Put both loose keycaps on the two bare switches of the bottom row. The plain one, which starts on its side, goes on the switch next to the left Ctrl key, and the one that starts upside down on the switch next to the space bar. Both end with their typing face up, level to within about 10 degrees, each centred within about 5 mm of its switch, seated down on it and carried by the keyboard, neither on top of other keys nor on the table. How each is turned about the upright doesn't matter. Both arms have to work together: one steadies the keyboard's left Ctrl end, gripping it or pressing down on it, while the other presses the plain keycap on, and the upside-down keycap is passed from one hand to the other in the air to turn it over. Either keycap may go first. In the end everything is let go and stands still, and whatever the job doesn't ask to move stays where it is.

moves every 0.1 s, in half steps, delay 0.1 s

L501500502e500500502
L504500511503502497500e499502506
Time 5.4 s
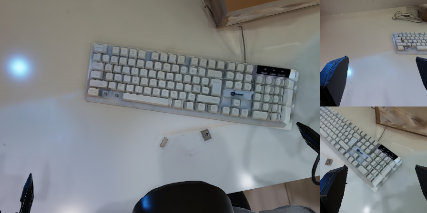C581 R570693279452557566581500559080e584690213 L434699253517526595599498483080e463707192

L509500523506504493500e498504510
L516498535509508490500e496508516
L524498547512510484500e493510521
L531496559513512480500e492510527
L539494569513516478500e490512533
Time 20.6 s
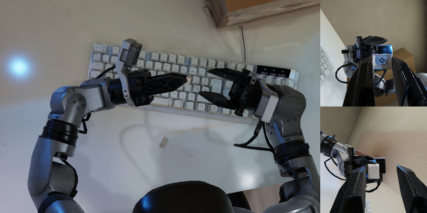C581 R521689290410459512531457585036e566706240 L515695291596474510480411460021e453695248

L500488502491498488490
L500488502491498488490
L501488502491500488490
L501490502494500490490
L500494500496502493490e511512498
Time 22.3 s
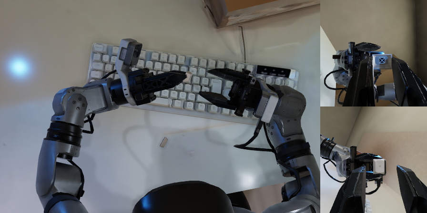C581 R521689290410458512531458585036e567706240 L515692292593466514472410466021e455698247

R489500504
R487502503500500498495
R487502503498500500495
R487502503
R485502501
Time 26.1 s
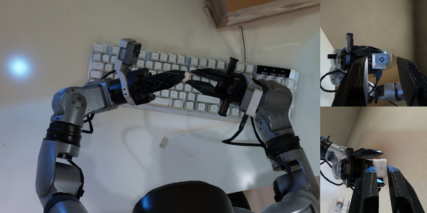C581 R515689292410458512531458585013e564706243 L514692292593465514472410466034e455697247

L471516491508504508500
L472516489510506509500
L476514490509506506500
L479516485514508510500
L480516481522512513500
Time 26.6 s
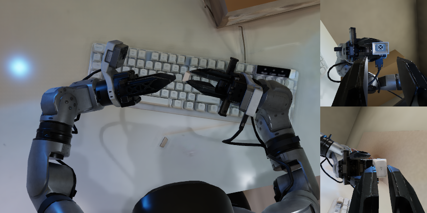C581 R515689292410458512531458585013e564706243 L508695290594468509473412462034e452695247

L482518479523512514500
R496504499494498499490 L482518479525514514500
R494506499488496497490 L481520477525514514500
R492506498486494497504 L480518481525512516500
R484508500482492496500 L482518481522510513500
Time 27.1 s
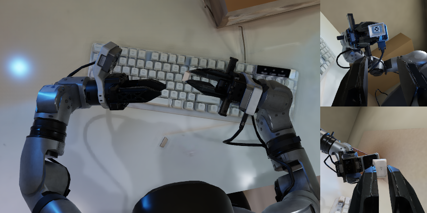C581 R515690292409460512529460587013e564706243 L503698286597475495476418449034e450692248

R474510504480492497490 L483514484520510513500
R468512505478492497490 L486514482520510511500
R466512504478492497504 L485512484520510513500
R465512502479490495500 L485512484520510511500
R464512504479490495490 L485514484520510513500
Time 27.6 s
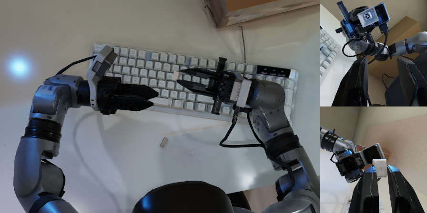C581 R510692294407465513524472593013e564706244 L500700282598484485478424439034e448690248

R464512504479490493490 L485514484520510511500
R466514504479492493504 L485512484520510511500
R465514502480492491500 L485512484517510508500
R465516500480492489490 L486514482517510508500
R465516500482492490490 L485514484517510508500
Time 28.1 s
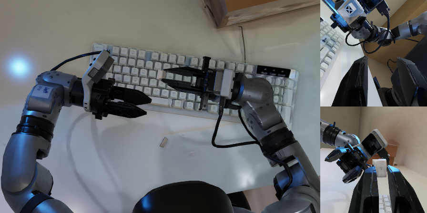C581 R503696295405472512517486598013e564705246 L497703279597495476479432430034e445685248

R465516500482492488504 L485514484517510508500
R475510500487494493500 L488512491511508507500
R476510496488494491490 L486512490511508507500
R476512498488496489490 L484512490513508507500
R468516497485494484504 L480514487517508508500
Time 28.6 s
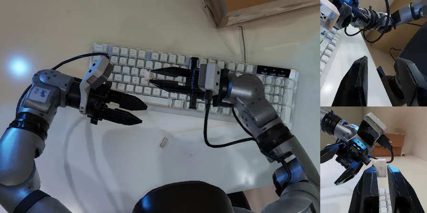C581 R497699296402482510511495599013e563704249 L494705276595503470478439424034e444679249

R468516497485494484500 L480514487517510508500
R468518497486494482490 L480514487519510508500
R470520497488494481490 L480514489520512509500
R470522495489494479504 L478514487520512509500
R474520496488496481500 L480514489519510508500
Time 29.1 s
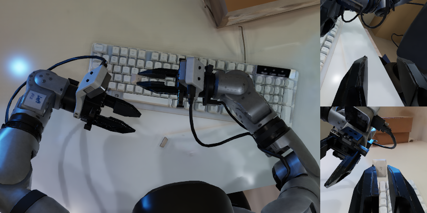C581 R490703296400496507507504600013e563703252 L491707272592514464476448418034e442675249

R475520494491498479490 L478514489518510510500
R474520496491498477490 L478514489520510511500
R473522494491496475504 L475516486522510513500
R479518495494498480500e485498511 L480514489518508510500
R481520495495498478490e485498511 L480514489520508511500
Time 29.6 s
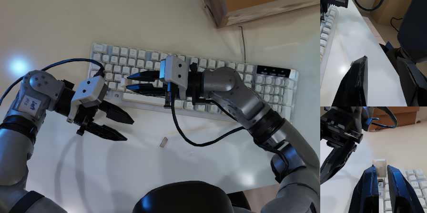C581 R485708295401513505506510599013e561701256 L487710269588524459472458414034e441672248

R480520497495500476490 L480516487523510514500
R480522499496500472504 L477518486527512515500
R477526493497498470500 L477520484527514517505
R479526493499498469490 L475520484529512517505
R483524494501500471490 L475518484527512515500
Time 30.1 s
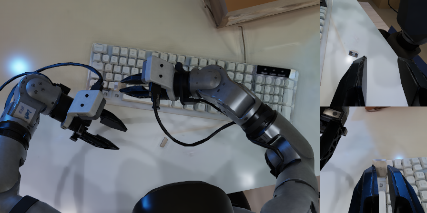C581 R481714295406533503507511599013e558699260 L483713265582538457467470411037e439670246

R485524494501500469504 L475518484527512515500
R486522497503500470500 L477518484525512514500
R488520497505502472490 L477518484525512514500e493478488
R492512498502502482490 L486514490518508510500e499482496
R494510499504502484504 L484514490514506510500
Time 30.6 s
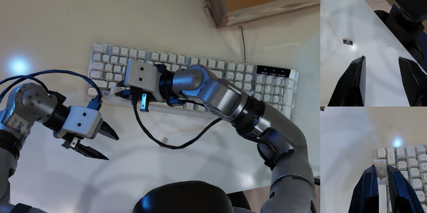C581 R478719294415553504509508599013e554696264 L479716261573553457459483410038e436666242

R493508503506502483500 L482516488514506510500
R493508503507500481500 L480514489518506510500
R493508503506500483490 L483512492518508510500
R496506501505502487490 L485512494515506508500
R495508503505502487504 L487512495513506507500
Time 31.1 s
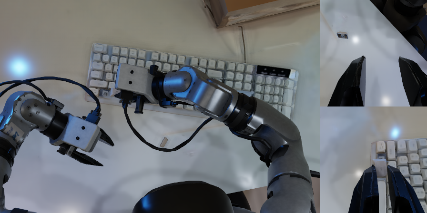C581 R477722294423563505510504599013e551694267 L476718259568561459455491411038e435664240

R495504503505502487500 L487510495513504507500
R495502505505502489500 L487510495510504509500
R497504503505502489490 L489510495511504507500
R497504505504502491490 L488510497511502507500
R497502505504502491504 L488508497511502507500
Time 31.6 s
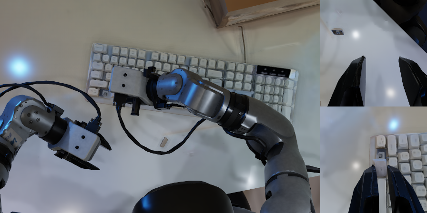C581 R477724293429570508511501599013e548693268 L474719257564567461452496413038e434663238

R495502505504502491500 L488508497509502506500
R497502505506502491500 L489508495509504506500
R497500505505502495490 L490508498507502504500
R495500505504502493490 L494506501
R495500505507502489504 L495504503
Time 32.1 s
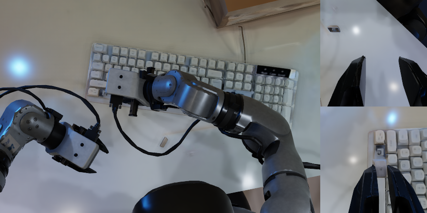C581 R477725294434574510512498599013e546692268 L473720256561571463449499414038e434662236

R496506507508502485500 L495504503
R497508505508502485500 L495504503
R498508508506502483490 L495504503
R499504506506502485490 L495502503
R499502506504502491504
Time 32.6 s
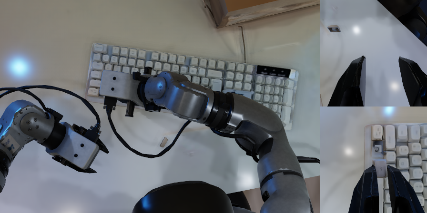C581 R477727294442581513512493599013e543690270 L473720256561571464449500414038e434662236

R497498503
R495496505
R497494505504502501490
R495494505
R495494503501500502504
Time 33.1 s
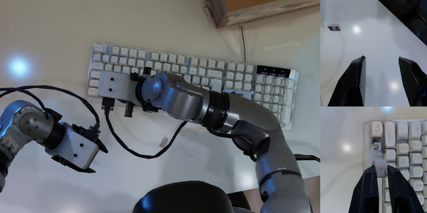C581 R477728294445583514512491599013e541690270 L472720256561571464449500414038e434662236

R497494503
R496496501
R498498501500500500490
hold
R500500500500500500504
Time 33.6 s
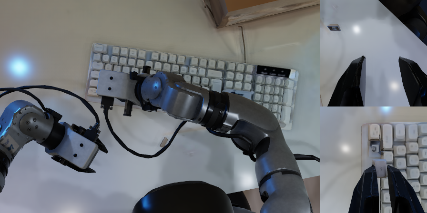C581 R477727295445582515513491599013e541690270 L472720256561571464449500414038e434662236

hold
hold
R499502498500500500490
R495506495
R495508495500500500504
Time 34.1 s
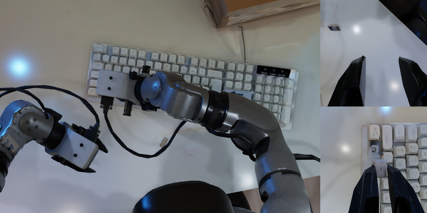C581 R477727295445582515512491599013e541690270 L472720256561571464449500414038e434662236

R495508495
R495510497
R499510498500502498490
R499508498
R502504500500502500504
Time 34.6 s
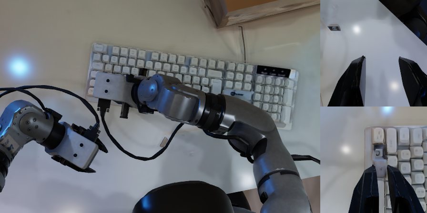C581 R475728294444582515513491599013e540690269 L472720256561571464449500414038e434662236

R502504500
R502504499
R502502500500500498490
hold
R502500500500500500504
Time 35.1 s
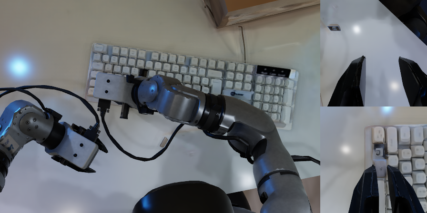C581 R475729294444582515513491599013e540691269 L472720256561571464449500414038e434662236

hold
hold
R499500498500498500490
R498500500
R498500500500500500504
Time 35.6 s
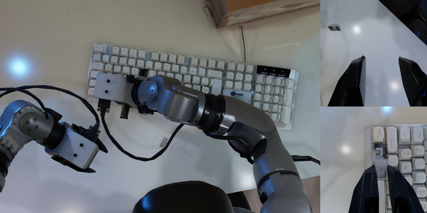C581 R475729294444582515513491599013e540691269 L472720256561571464449500414038e434662236

hold
R501504502
R501506502
R501508502
R501512502500500500490
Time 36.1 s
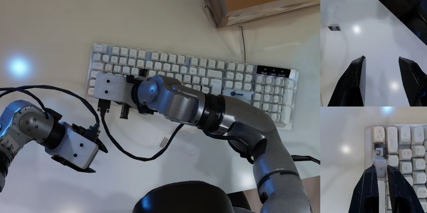C581 R475729294444582515513491599013e540691269 L472720256561571464449500414038e434662236

R502514500500500500504
R500514500
R500514500
R502512500500500498490
R502514499
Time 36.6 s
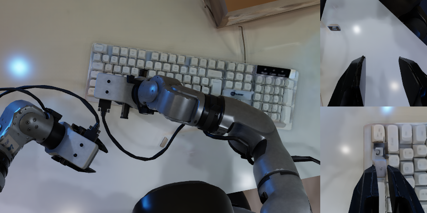C581 R475731294444582515513491599013e540691269 L472720256561571464449500414038e434662236

R500514500500500500504
R500514500
R500510500
R500506500
R500506500
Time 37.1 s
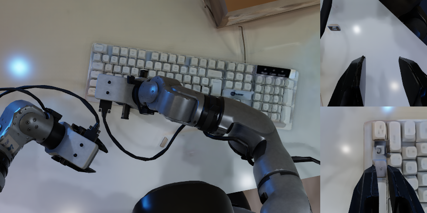C581 R475732294444582514513491599013e540692268 L472720256561571464449500414038e434662236

R500506500
R500506500
R500506500
R500506500
R500506500
R500506500
R500506500
R500506500
R500506500
R500506500
R500502498500502498514
R500500498
R502498499
R502494499500500500494
R500490498500500500493
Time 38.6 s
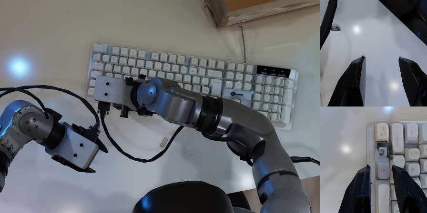C581 R475732293445582514512491599024e539692268 L472720256561571464449500414038e434662236

R500484500500500500495
R500486500
R498490500
R503496503500500502482
R505496505500500502482
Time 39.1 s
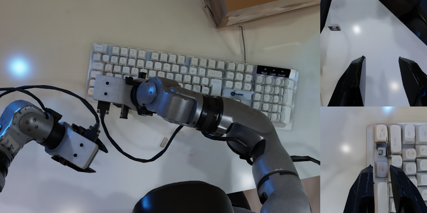C581 R475731294445582515512490599014e539691268 L472720256561571464449500414038e434662236

R503496505500500502493
hold
R500502500
R500506500
R500510500
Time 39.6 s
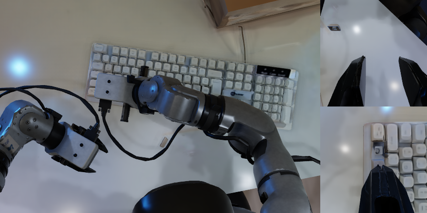C581 R475730294444582515513490599000e540691269 L472720256561571464449500414038e434662236

R502516499
R502518499
R502516499
R502512499
R505512497
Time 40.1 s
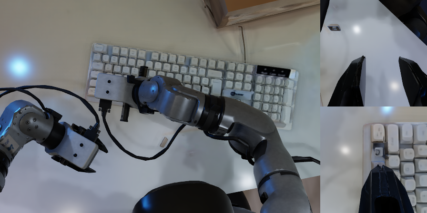C581 R475731295443581515512490599000e540692268 L472720256561571464449500414038e434662236

R507512497
R509512498
R509512498
R507512497
R507500497
R509486498
R507486497
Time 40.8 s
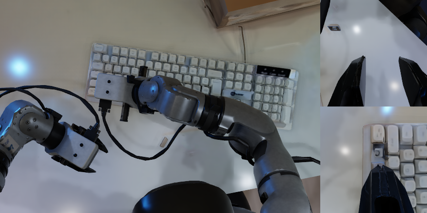C581 R475731294444581515512490599000e540692268 L472720256561571464449500414038e434662236

R507478497498500500514
R506468499501500502512
R506458499501498504509
R502466499
R506468499501500504523
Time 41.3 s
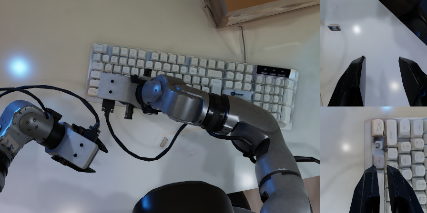C581 R478728294446583515513491599012e541691269 L472720256561571464449500414038e434662236

R509468496501500504523
R515464497501500504514
R515466497
R509476498
R500484498
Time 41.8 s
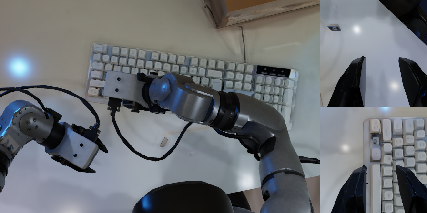C581 R481723293445582515513491599034e544690270 L472720256561571464449500414038e434662236

R498490501
R498492501
R496492501
R496490501
R496492501
R498494501
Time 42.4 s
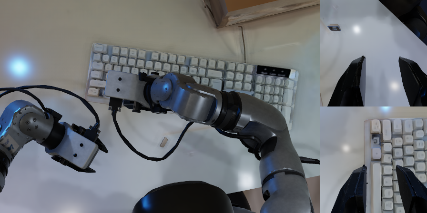C581 R481722293445582515513491599034e544689270 L472720256561571464449500414038e434662236

R498496501
hold
hold
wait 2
R505494503497502505500 L511504505
R512490509494504509500 L520508509
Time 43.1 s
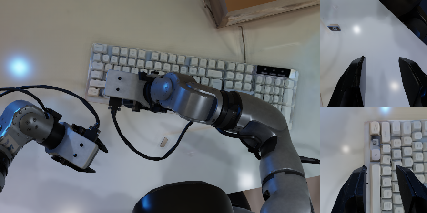C581 R481721294444581515514491599034e545689270 L472720256561571464449500414038e434662236

R518486512491506512500 L528510513
R520488511490506514500 L528512511
R518486510490506516500 L528512511
R518484512490506516500 L530512513
R518484512490506516500 L530512513
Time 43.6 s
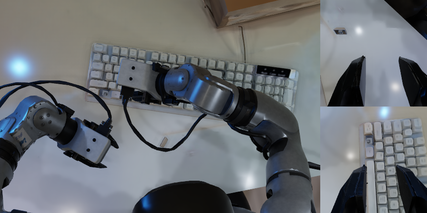C581 R485718297437577514518498598034e550690270 L478722259561571464450500414038e435663240

R518486512490506516500 L528510513
R516488510490506516500 L528510513
R517486508490508516500 L528510513
R519488508490508514500 L530510513
R519488508490508514500 L530510513
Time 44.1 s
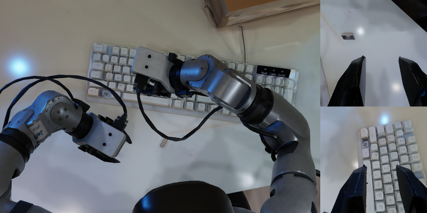C581 R489715299429570512523507597034e555690269 L484725261560571464449499414038e438664244

R517488508490506514500 L530510513
R518490504490506516500 L529508515
R518490502490508516500 L529508515
R518490502490508516500 L531508518
R515488499490506516500e523502489 L531510518
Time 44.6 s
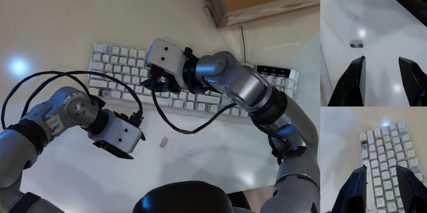C581 R493713301423562512527516595034e559692266 L491727263560571463448499414038e441666249

R515490499490506514500 L529508517
R515492497490506514500 L527508517
R515494497489508514500 L527508517
R517492498490508516500 L531510518
R515492495490506516500 L531508518
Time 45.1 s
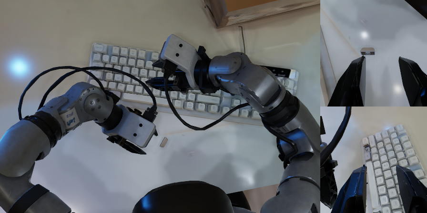C581 R496711301417555512530525592034e563693263 L497729266560571463448499414038e445668253

R515492495490506514500 L529508517
R519490490487510520500 L518504512
R522488485483512527500 L508500510
R520488486486510523500 L503498507
R516484485488510526500 L503498505
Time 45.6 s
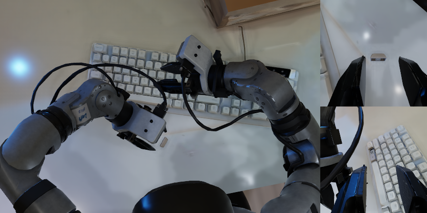C581 R500710299411544514532538587034e566697258 L501731267560571464449499414038e447670255

R517484481485508527500 L503498503
R517488481486508525500 L501498502
R514486483488508524500
R513490480489508522500
R513492478487508522500
